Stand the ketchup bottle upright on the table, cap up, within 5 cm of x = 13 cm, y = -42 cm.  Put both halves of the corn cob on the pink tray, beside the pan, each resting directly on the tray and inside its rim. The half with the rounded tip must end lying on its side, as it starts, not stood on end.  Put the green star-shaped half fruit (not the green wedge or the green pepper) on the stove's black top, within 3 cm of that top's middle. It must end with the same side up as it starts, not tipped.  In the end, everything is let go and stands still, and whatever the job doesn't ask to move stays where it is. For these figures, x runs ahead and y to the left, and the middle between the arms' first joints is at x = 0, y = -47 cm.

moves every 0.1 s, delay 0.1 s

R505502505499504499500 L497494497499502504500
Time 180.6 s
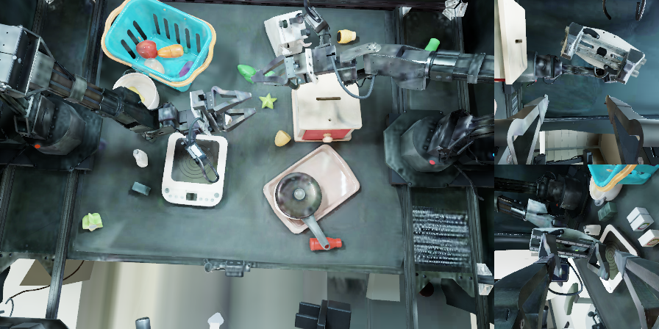C577 R505675339406534498532589532062 L503680327599488512487401506063

R510503511499508499500 L494488494498504509500
R517501517499514499500 L485478491497507513500
R521500522499518498500 L478475489497508516500
R523500523497519497500 L470478490498507517500
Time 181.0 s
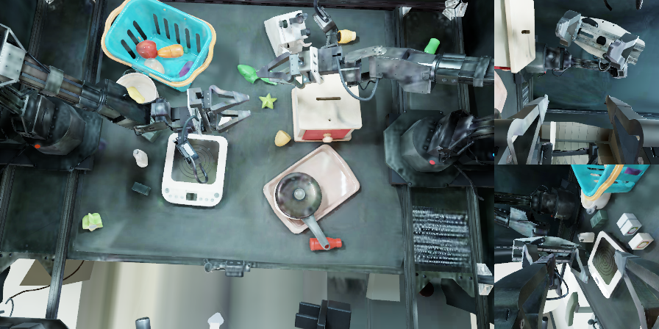C577 R509677343407537509538589526062 L500676323600501505500400508063

R523499522497519497500 L464483492499506517500
R517498516497514499500 L471489495499505513500
R515498513497512498500 L470493497500504512500
R515499514496513498500 L466497500501503513500
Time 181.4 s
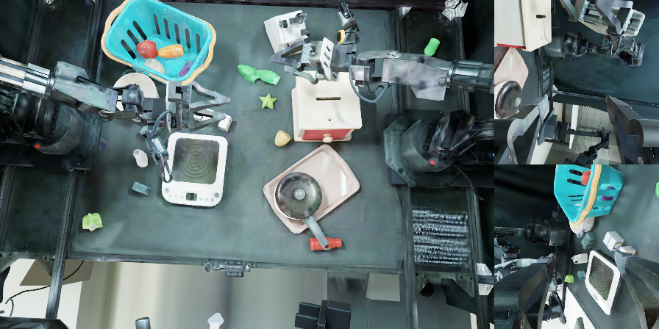C577 R516677351413541527545588513062 L489670319598520497520402507063

R516499515497513497500 L463497501501503513500
R516499514496513497500 L462500502502502513500
R515498514495513497500 L460503504502501513500
R514498514494512497500 L460504504501501512500
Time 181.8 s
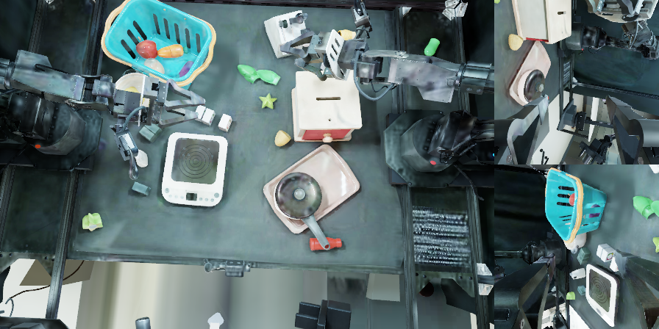C577 R522678357420546539550587500062 L476669319594535493535406503063

R513496514494512497500 L461506504501500512500
R512493515494513497500 L461508505501500512500
R512492516494512497500 L461509506502500512500
R512491516493512497500 L461511506502499512500
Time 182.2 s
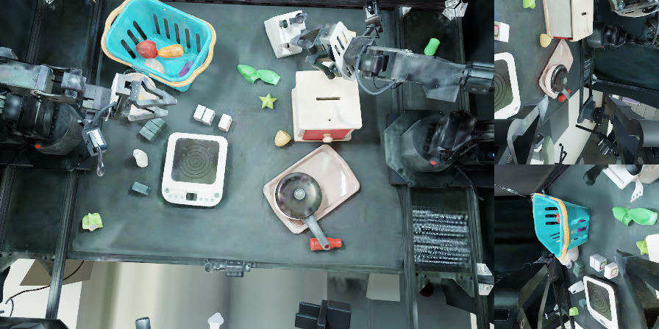C577 R528680361430554546554583484062 L461671319588547492547412499063

R512491518492513497500 L461512506502499511500
R511492516493512498500 L467511506502499510500
R512494518492513496500 L471511506501498509500
R514496520490515495500 L473511506502498509500
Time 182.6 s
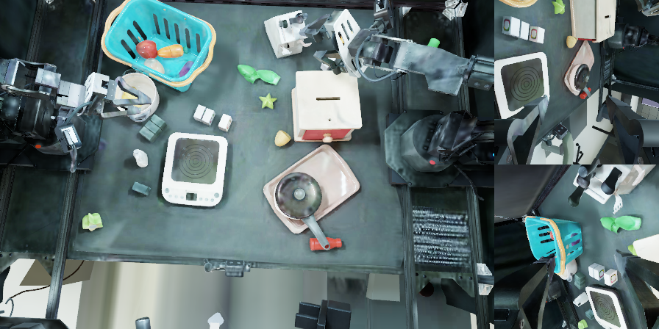C577 R533680365440563549554577467062 L448674321582557494557418496063

R516497521487516494500 L483508504501498506500
R517499521486516494500 L493505502500499503500
R516500521486515494500 L500502500
R516501520486515495500 L502502500
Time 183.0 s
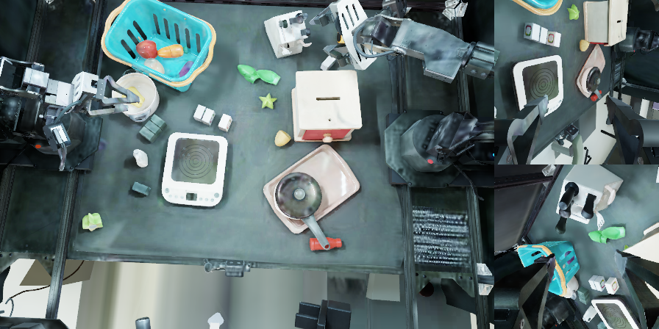C577 R539681371456576548552565445062 L442676322579561496561421495063

R515502520485514495500 L502502500
R515502519484514495500 L502502500
R515504520484514495500 L502502501
R515505519484514496500 L502502501
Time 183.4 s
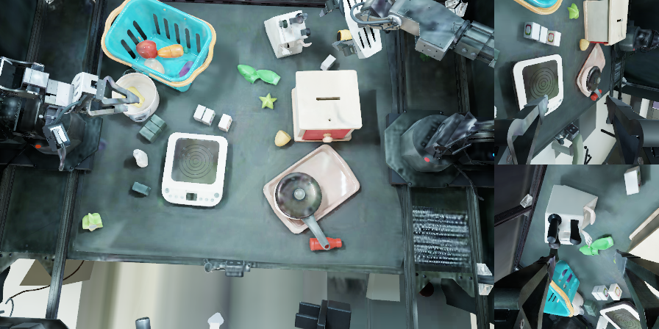C577 R546685376470588538544548424062 L442676322579561496561421495063

R515507519484513496500 L502502501
R515508518484512497500 L502502501
R517514521488511496500 L502502501
R519518524492510496500 L502502502
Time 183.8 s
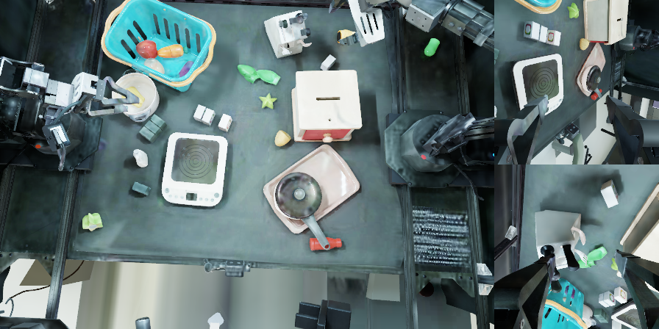C577 R552690381481596522533528410062 L442676322579561496561421495063

R518517522495508496500 L502501501
R518518522495508496500 L502502501
R518522522494508495500 L502502501
R519524524494509495500 L502502501
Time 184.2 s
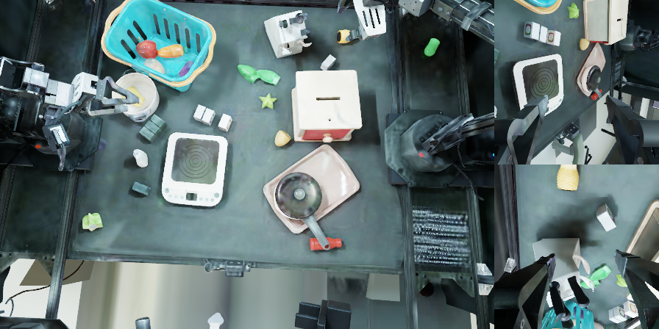C577 R559698387489598514524517404062 L442676322579561496561421495063

R514515518496506497500 L502502501
R512514517497505497500 L502502501
R511515517497505498500 L502502501
R512516517496505497500 L502502501
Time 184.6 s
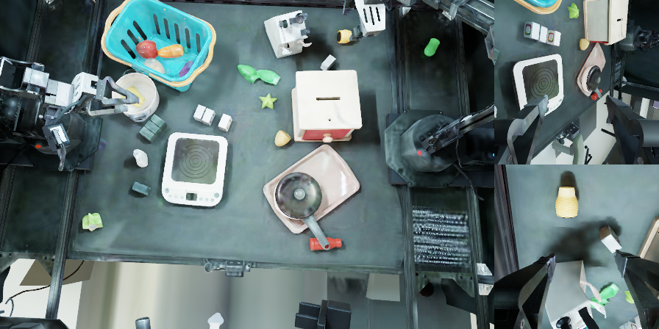C577 R564707392495600507518508402062 L442676322579561496561421495063

R511512516497505498500 L502502501
R508507513499504499500 L502502501
R505505510499502499500 L502502501
R504505509499502499500 L502502501
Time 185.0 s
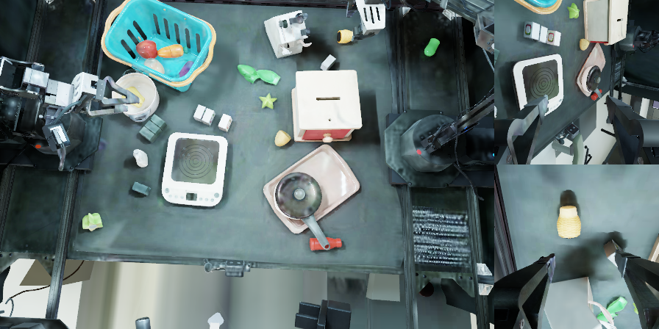C577 R567713395498600502513502401062 L442676322579561496561421495063

R503504509 L502501501
R503502508500501499500
R502502508 L502501501
R502502508500501499500
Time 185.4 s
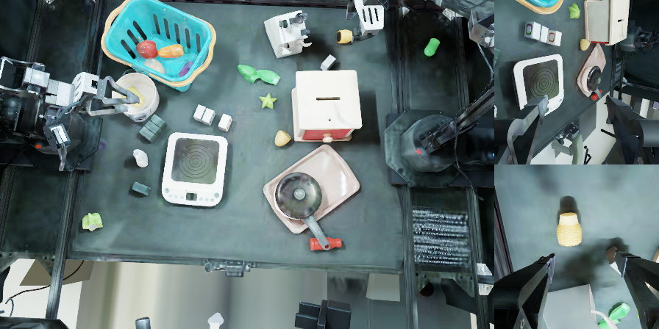C577 R568716396500600499512499401062 L442676322579562496561421496063

R503502508
R503499508
R502497507
R502496506
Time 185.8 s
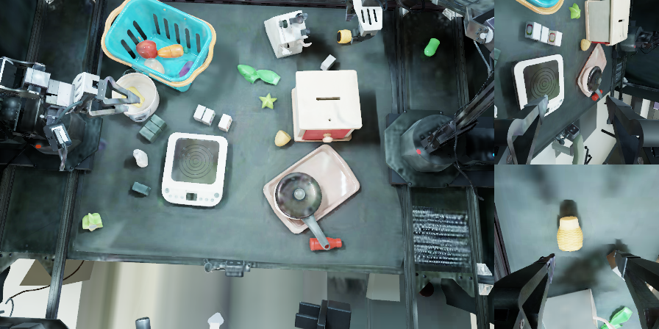C577 R568718396501600498511498401062 L442676322578562496562422496063

R502495506
R502495506 L500498500
R502495506 L500498501
R502495506 L500498500
R502495506 L500498500
R501495506 L500498500
R501495505 L500498500
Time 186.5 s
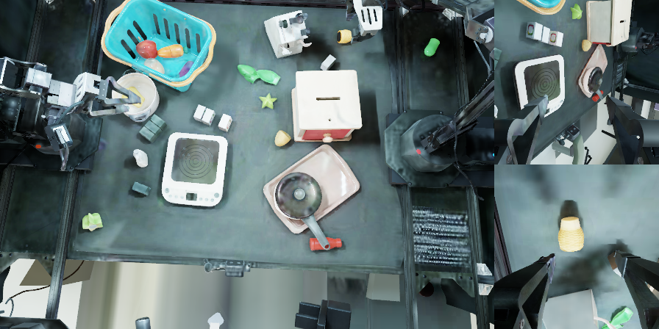C577 R568718397501600498511498401062 L442677322578562496562422496063

R501497503 L500498500
R500497503
R500497502 L500498500
R500497502 L500498500
R500497502
R500497502 L500498500
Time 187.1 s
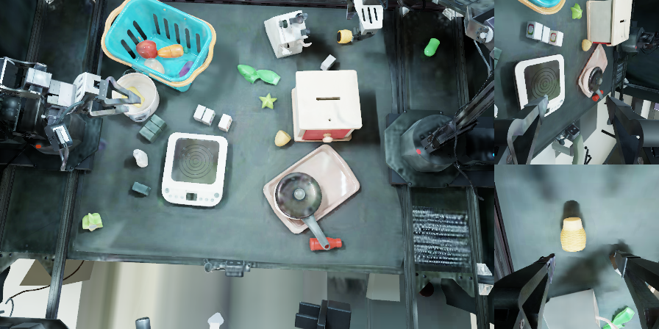C577 R569718397501600499511499401062 L442677322578562496562422496063

R500497502
R500497502 L500498500
R500498501
R500498501
R500498501 L501498500
R500498501 L501498500
L501498500
L501498500
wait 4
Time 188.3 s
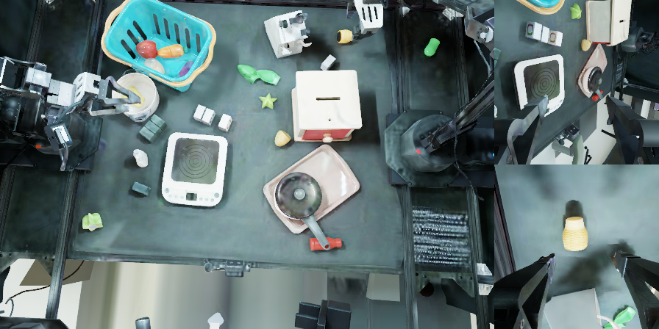C577 R569718398501600500511499401062 L442676322578562496562422496063

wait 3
R497509504499500500500
R495518508
R496526506
R498526503
R500524500
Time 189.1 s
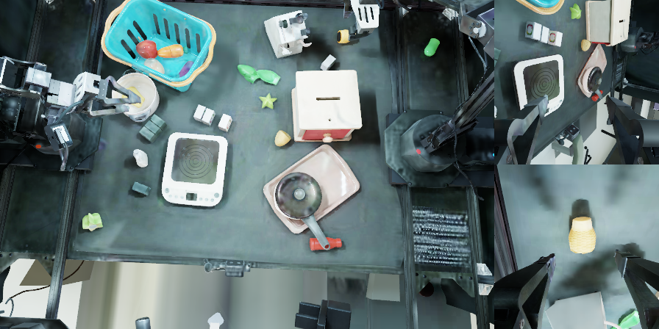C577 R567722400500600500511500401062 L442676322578562496562422496063

R501522497
R502521494
R503517494497501499500
R503516493497501499500
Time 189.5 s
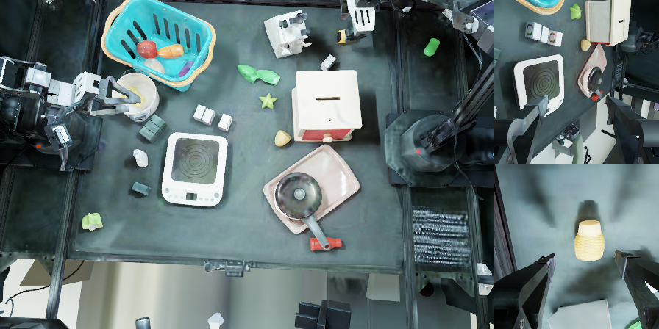C577 R566726402500600501511501401062 L442676322578562496562422496063

R503516493497501499500
R503517493497501499500
R503517493
R504515493
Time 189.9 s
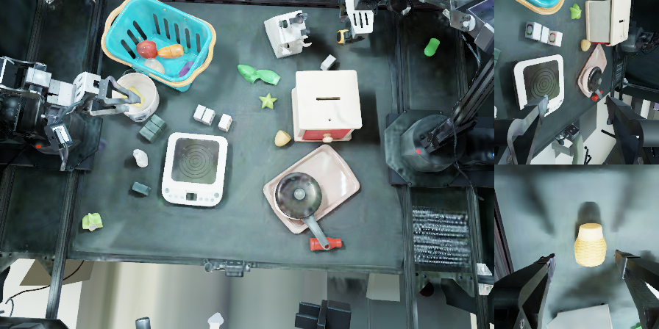C577 R566729402499600501511501401062 L442676322578562496562422496063

R504512493497500498500
R504510493497500498500
R503509493
R503509493
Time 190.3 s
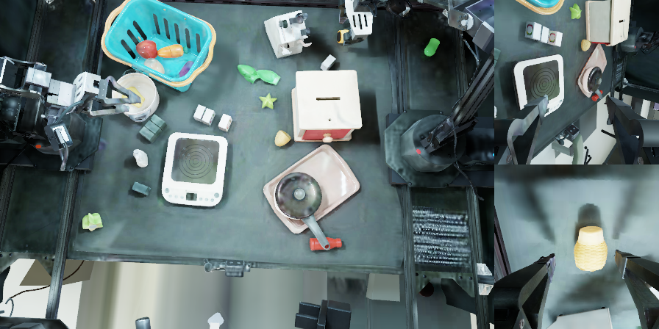C577 R566730402500600501511501401062 L442676322578562496562422496063

R503508494
R503508494
R503508494
R503508494
R503508493
R503506494
R502504496
R501503497
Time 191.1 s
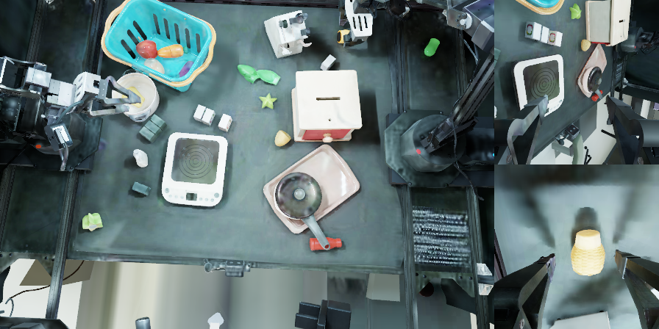C577 R567731401500600500511500401062 L442676322578562496562422496063

R501503497
R501503497
R501503498
R500502499
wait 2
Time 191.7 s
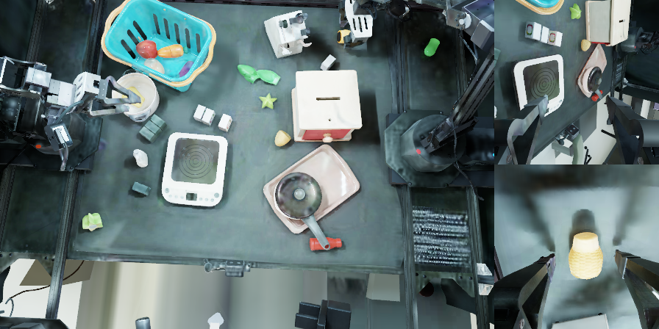C577 R567732400501600499511499401062 L442676322578562496562422496063

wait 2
R500500500501501500495
R500500499500501500495
R500500500500500501492
R499499500500500501492
R499499500500500500492
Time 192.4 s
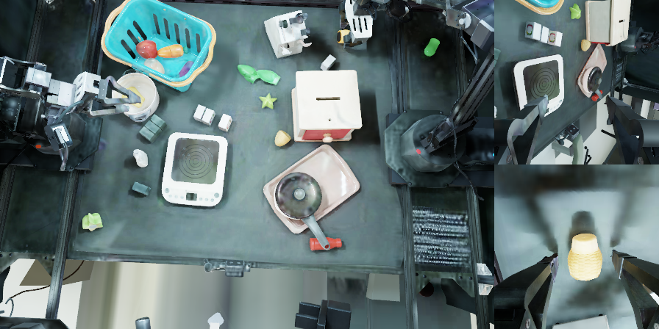C577 R567732400501600499510499400054 L442676322578562496562422496063

R499499499500499500492
R500499500500499500492
R500499501501500500492
R499499500501500500492
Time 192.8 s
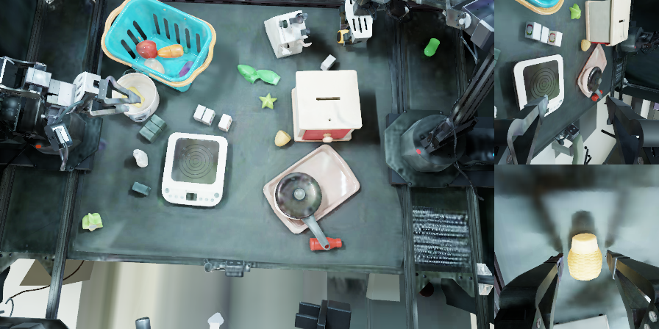C577 R567732400501600499510499400043 L442676322578562496562422496063

R499499500500500500492
R499499500500500501492
R499499500500500501492
R499499500500499500492
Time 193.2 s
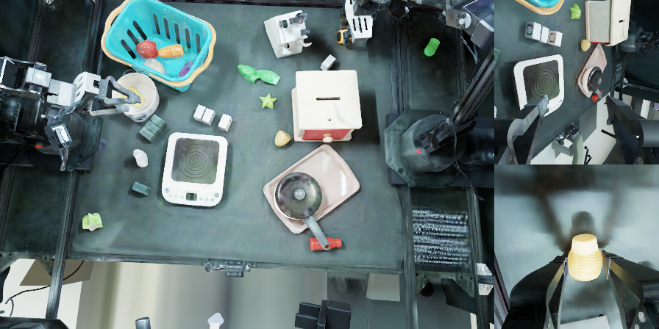C577 R567732400501600499510499400032 L442676322578562496562422496063

R499499500500499500492
R499499500501499500495
R499499501500500500495
R499488500500499500506
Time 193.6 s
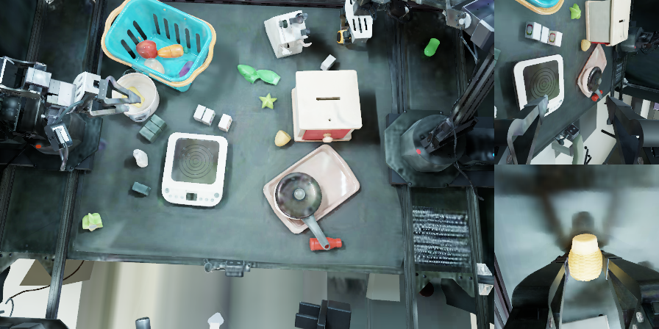C577 R567732400501600499510499400030 L442676322578562496562422496063

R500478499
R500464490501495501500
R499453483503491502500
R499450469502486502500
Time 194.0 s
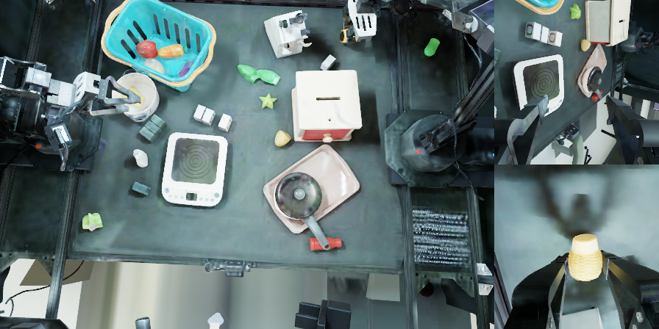C577 R569726397502600497512497401030 L442676322578562496562422496063

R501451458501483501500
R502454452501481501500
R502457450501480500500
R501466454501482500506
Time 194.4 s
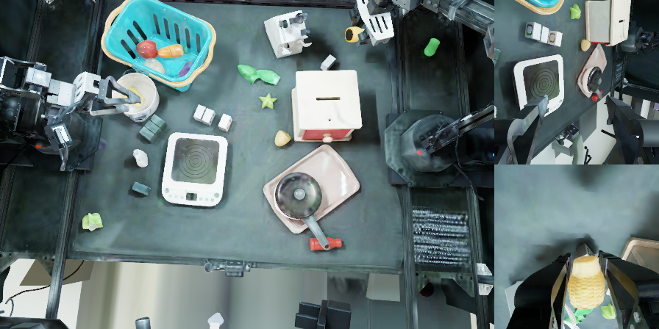C577 R569709384501600499531498405027 L442676322578562496562422496063

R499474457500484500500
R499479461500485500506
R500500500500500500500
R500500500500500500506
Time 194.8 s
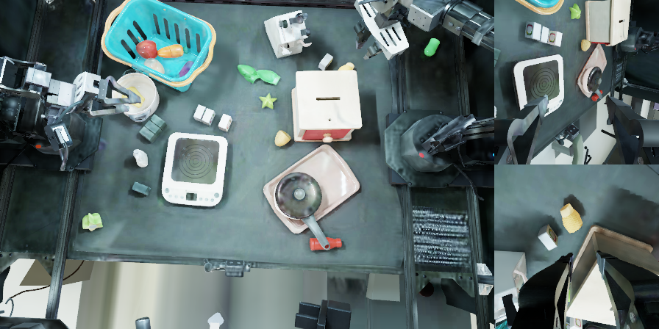C577 R569700370501600499547499412023 L442676322578562496562422496063

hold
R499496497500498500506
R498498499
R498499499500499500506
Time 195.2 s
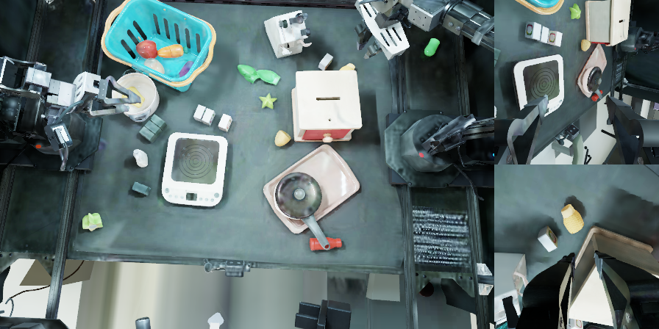C577 R570701371501600499546498411018 L442676322578562496562422496063

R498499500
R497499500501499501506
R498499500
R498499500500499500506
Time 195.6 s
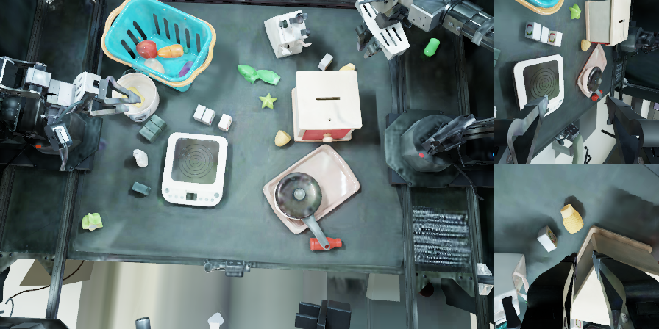C577 R570701371501600499546499411014 L442676322578562496562422496063

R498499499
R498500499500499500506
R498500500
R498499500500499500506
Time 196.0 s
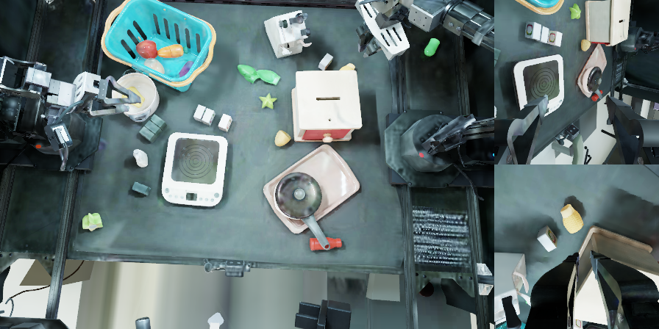C577 R570701370501600499546499411010 L442676322578562496562422496063

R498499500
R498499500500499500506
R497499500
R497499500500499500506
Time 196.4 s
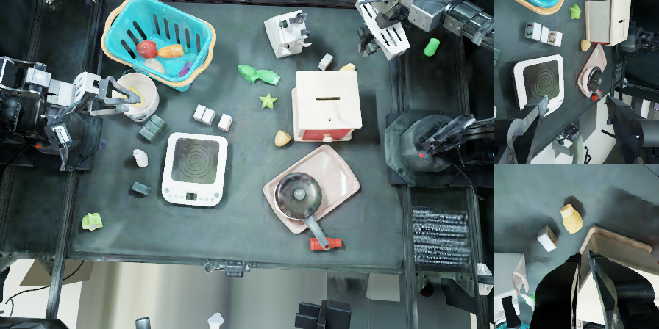C577 R570701370501600499546498411005 L442676322578562496562422496063

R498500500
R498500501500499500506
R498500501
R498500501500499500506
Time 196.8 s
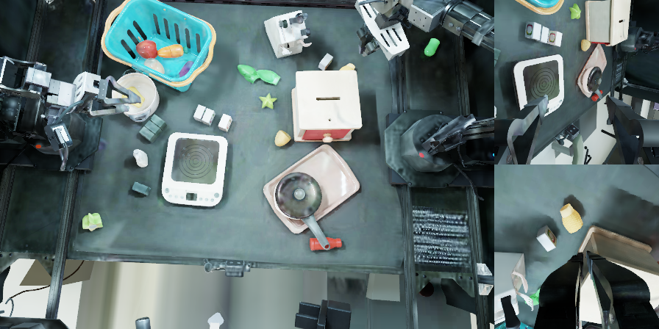C577 R570701370501600499546498411001 L442676322578562496562422496063

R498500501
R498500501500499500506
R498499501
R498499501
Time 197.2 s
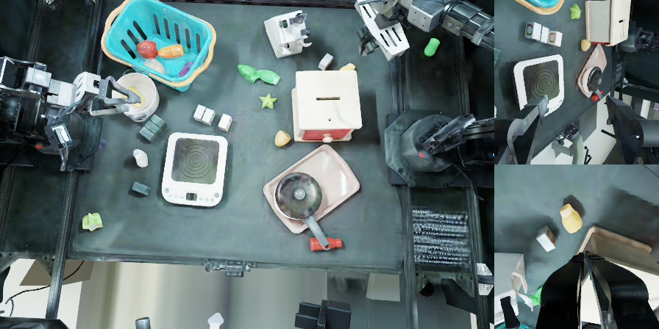C577 R570701370502600499546498411000 L442676322578562496562422496063

R498498501
R498504502500497503540
R497510503499494505540
R498517504497491508540
R500522505495489509520
R500524505495488511508
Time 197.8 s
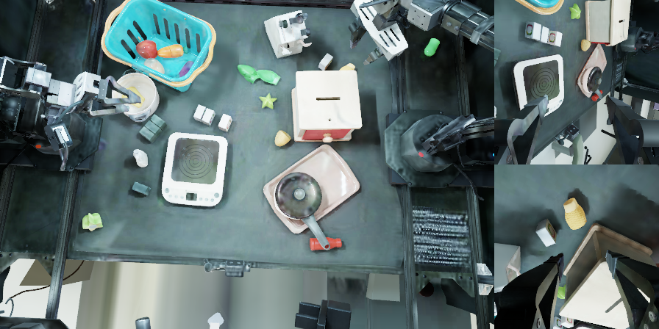C577 R568704371495600497556500417047 L442676322578562496562422496063

R499524504495488512500
R499517502497493509500
R499515502497495507500
R499515500498494507500
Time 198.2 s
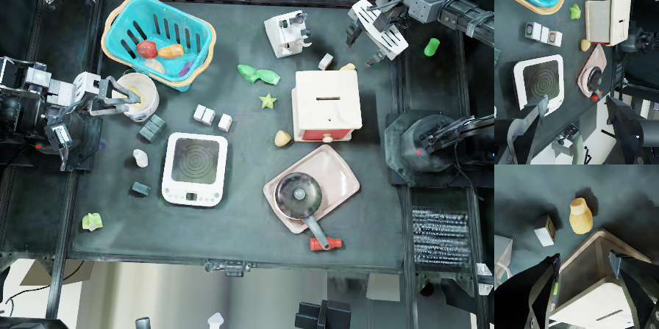C577 R567711372484598490567504426051 L442676322578562496562422496063

R500514501498495506500
R501509501498498504500
R500508500499499503500
R500509499
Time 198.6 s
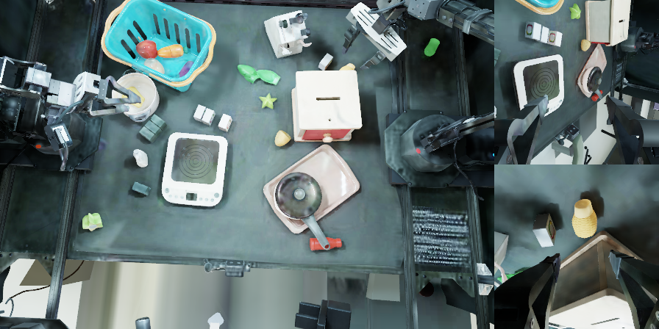C577 R567715373479597487572507431051 L442676322578562496562422496063

R500510499
R501510498499500501500
R501510498
R501507499
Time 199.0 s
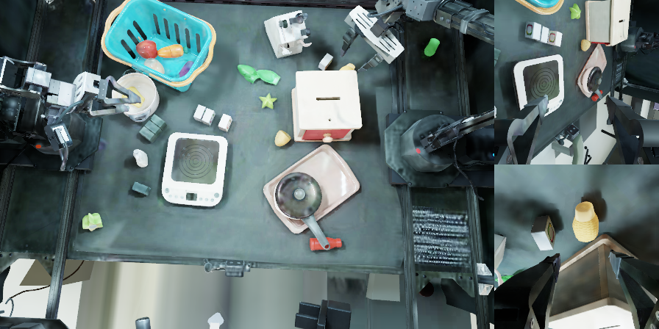C577 R566718372477597487572508431051 L442676322578562496562422496063

R501504500
R502502499
R502501499
R502502499
R502501499
R502501499
R502501499
R502501499
R502501499
hold
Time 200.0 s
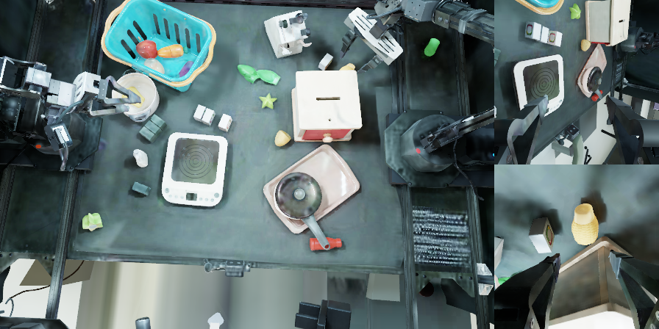C577 R566719372477596487572507431051 L442676322578562496562422496063

hold
hold
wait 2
R500508501500497501500
R500516501500494501500
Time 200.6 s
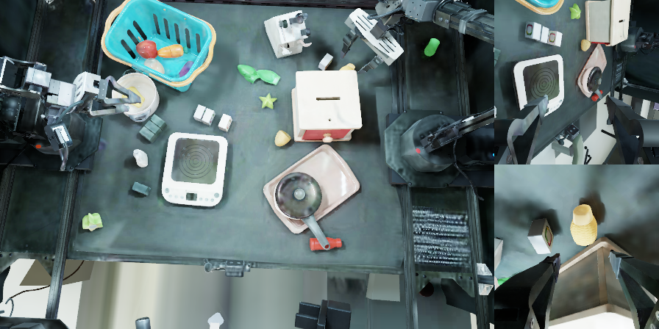C577 R567719372477596486572508432051 L442676322578562496562422496063

R501515501499496500500
R500515500
R499515499499498500500
R499515498
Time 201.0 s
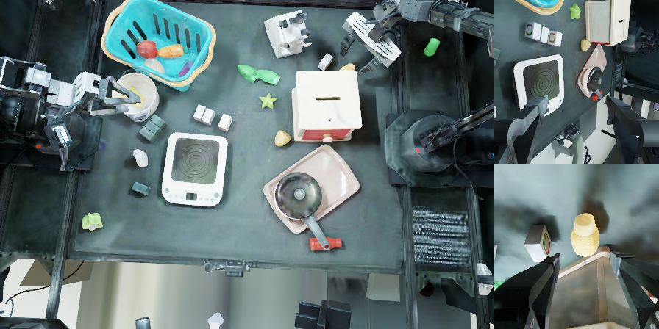C577 R567724373477596485576508435051 L442676322578562496562422496063

R499513498
R499511498500499499500
R499508498
R498507497
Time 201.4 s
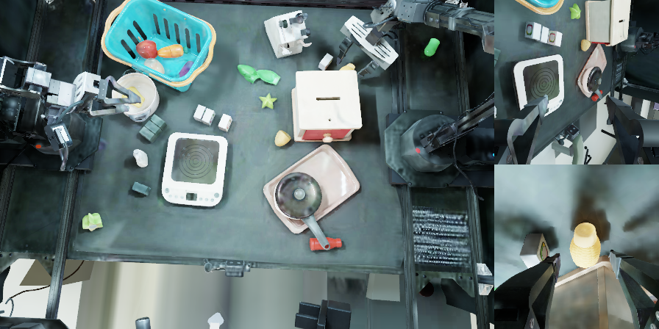C577 R567728373477596485576508436051 L442676322578562496562422496063

R497508496
R497510496
R497508497
R498506497
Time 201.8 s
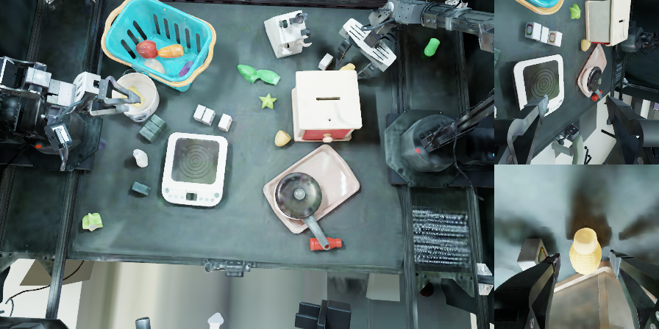C577 R566730373477596485576508436051 L442676322578562496562422496063

R499503497
R499502496
R498502497
R498502497
R498502497
R498502497
R498501497
R499501497
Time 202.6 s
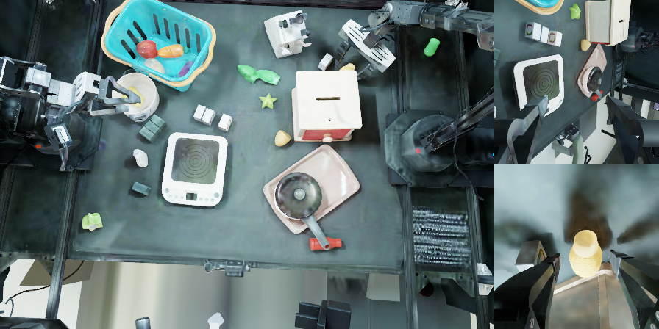C577 R566731372477596485576508436051 L442676322578562496562422496063

hold
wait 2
R500501499500500500495
R500501499500500500495
R500500500500500500492
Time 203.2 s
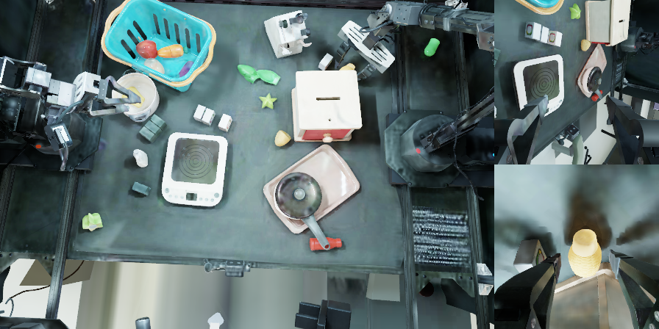C577 R566731372477596485577508436049 L442676322578562496562422496063

R500500500500500500492
R500500500500500500492
R500500500500500500492
R500500500500500500492
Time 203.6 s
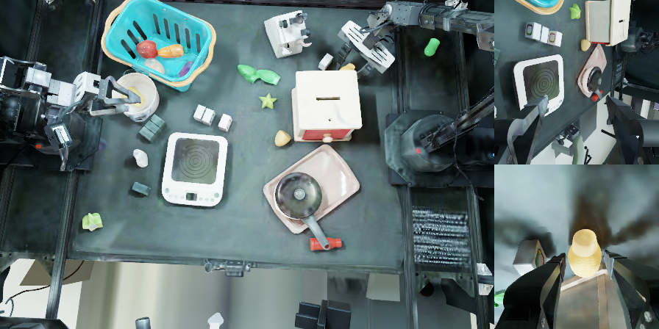C577 R566731372477596485577508436038 L442676322578562496562422496063

R500500500500500500492
R500500500500500500492
R500500500500500500492
R500500500500500500492
